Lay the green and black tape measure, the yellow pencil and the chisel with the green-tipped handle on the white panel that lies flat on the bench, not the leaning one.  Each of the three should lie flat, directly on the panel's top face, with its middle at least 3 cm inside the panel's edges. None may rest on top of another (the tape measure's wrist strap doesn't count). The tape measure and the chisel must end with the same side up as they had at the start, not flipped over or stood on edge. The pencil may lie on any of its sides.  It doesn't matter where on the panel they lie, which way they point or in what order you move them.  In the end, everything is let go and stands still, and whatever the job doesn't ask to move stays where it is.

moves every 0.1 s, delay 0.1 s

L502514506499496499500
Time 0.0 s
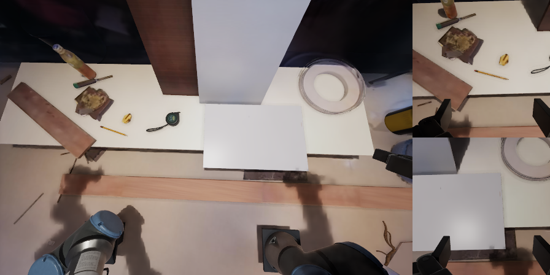C577 R599579260502589546600501495087 L370575267502587550600501494087

L504529511497492498500
L507551519494484496500
L508561523492479495500
L509569526490474493500
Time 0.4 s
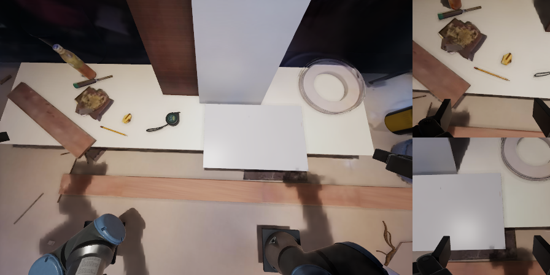C577 R599579260502589546600501495087 L372587272499589546600498507087

L509568525490472493500
L508566524489471492487
L509564523489471493487
L508563523489471493478
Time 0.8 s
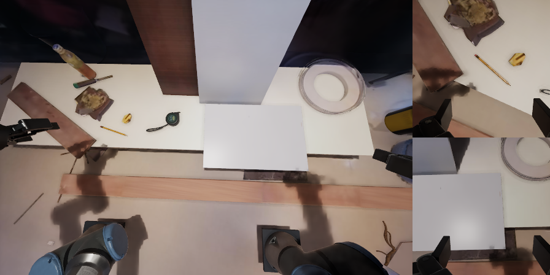C577 R599579260502589546600501495087 L374609280494594534592492538086

L509563522489471493490
L508565522489470493480
L508565522489471493489
L508568523490471493479
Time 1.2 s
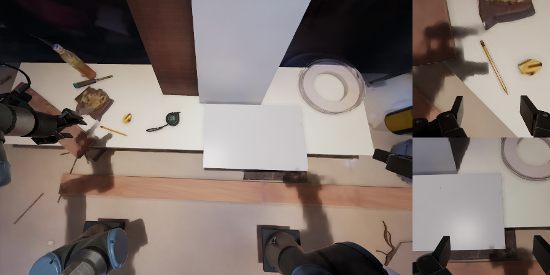C577 R599579260502589546600501495087 L378635289493599515568493573059

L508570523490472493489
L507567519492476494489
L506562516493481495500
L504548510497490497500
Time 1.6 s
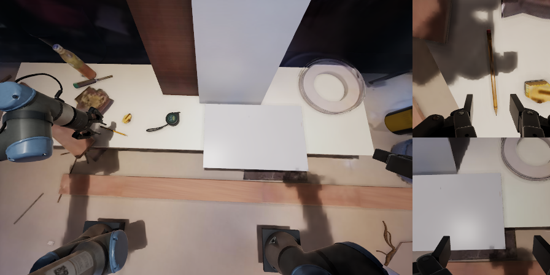C577 R599579260502589546600501495087 L380660297499600502539499592042

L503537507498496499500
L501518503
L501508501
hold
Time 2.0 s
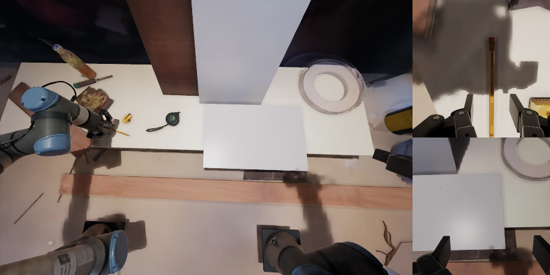C577 R599579260502589546600501495087 L381672299500600500534500594042

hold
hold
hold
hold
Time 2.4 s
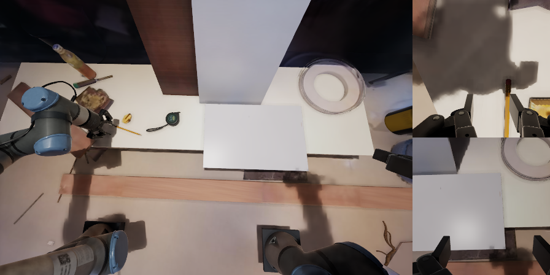C577 R599579260502589546600501495087 L381672299500600500534500594042

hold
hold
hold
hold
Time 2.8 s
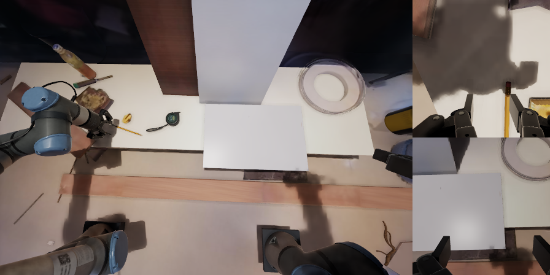C577 R599579260502589546600501495087 L381672299500600500534500594042

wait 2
L511494500
L522488500
L535490500
L540496501
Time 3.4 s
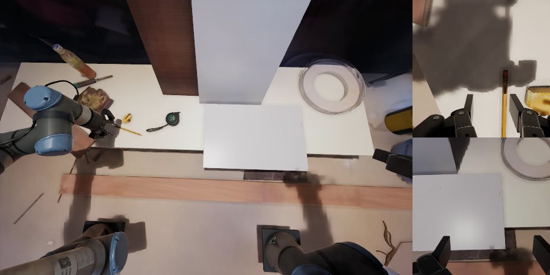C577 R599579260502589546600501495087 L385670298500600499534501594042

L536504501
L526507502
L512506501
L505503501
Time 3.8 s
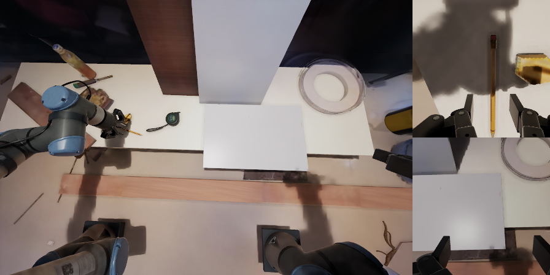C577 R599579260502589546600501495087 L397670299500600500534500594042

hold
hold
L500509501
L500517502
L500521502
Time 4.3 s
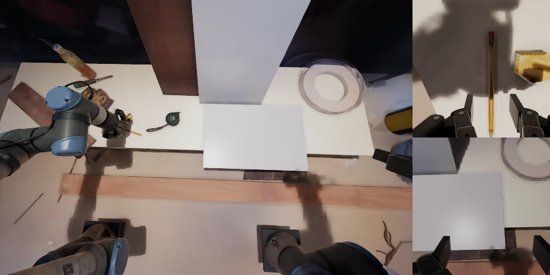C577 R599579260502589546600501495087 L398672299500600500534500594042

L500517501
L500512500
L500509500
L500505500500499500460
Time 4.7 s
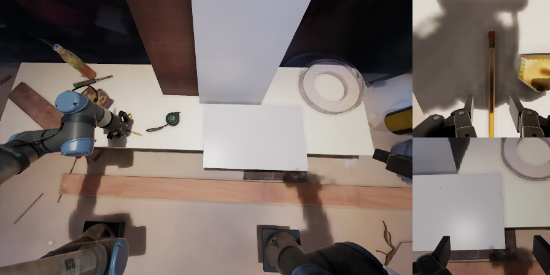C577 R599579260502589546600501495087 L398678299500600500534500594042

L500502500500499500460
L500500500500499500460
L500500500500500500475
L500500500500500500490
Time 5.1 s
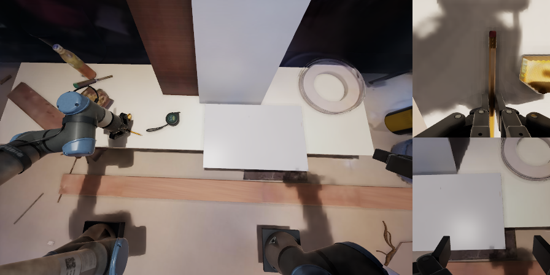C577 R599579260502589546600501495087 L398679299500600500533500594010

L500500500500500500493
L500500500500500500493
L500500500500500500493
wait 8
L500487500
L500474500
L500462501
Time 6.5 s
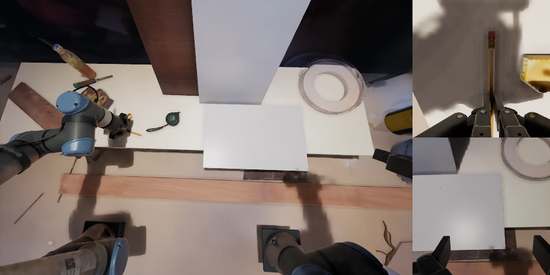C577 R599579260502589546600501495087 L398677299500600499533501595007

L500460501
L500474501
L500488501
hold
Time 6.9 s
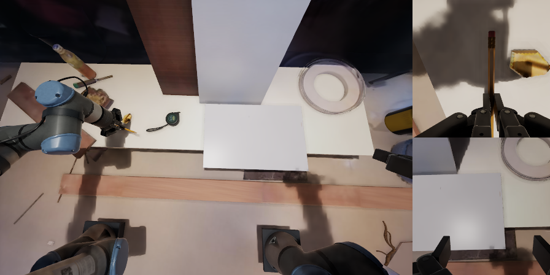C577 R599579260502589546600501495087 L398665299500600500533500595007

hold
L515496497
L530491493
L552485489500499500493
L561483487
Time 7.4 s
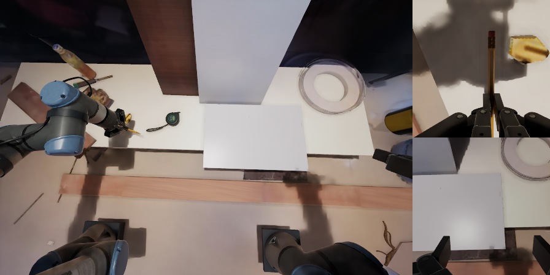C577 R599579260502589546600501495087 L403664298500600499533501594007

L569484485501497500493
L569486484501497500493
L571489484500496500493
L571491484500497500493
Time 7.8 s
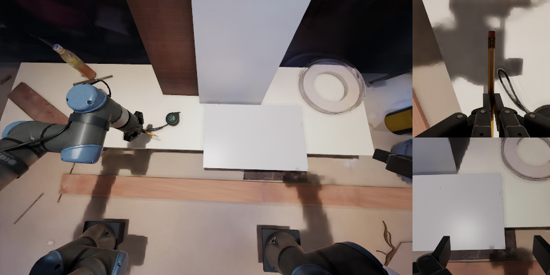C577 R599579260502589546600501495087 L430658292500600500529500596007

L571495483500496500493
L571497483500496500493
L572499484500496500493
L572500484500497500493
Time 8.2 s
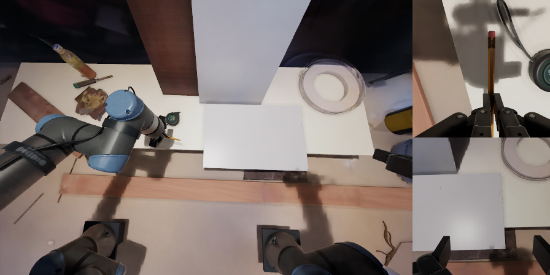C577 R599579260502589546600501495087 L456656286500600500525500597007

L572501483500497500493
L571501483500496500493
L571501483500496500493
L571501483500497500493
